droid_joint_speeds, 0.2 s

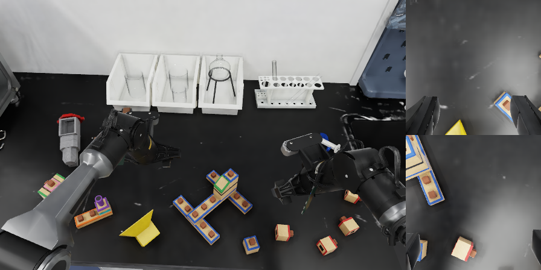R joints 16 92 -76 5 57 -9, 356 -174 185, 39 16 -91, 42 -91 2, 88. L joints -18 108 -94 3 63 -18, 423 174 158, 35 -5 -94, -1 -100 5, 57. Camera -1 24 766, 65 3 -76, 5 -100 0

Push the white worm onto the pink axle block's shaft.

[0.00, 0.00, 0.00, 0.00, 0.00, 0.00, 0.11, 0.26, -0.01, -0.06, 0.07, 0.09, -0.25, 0.28]
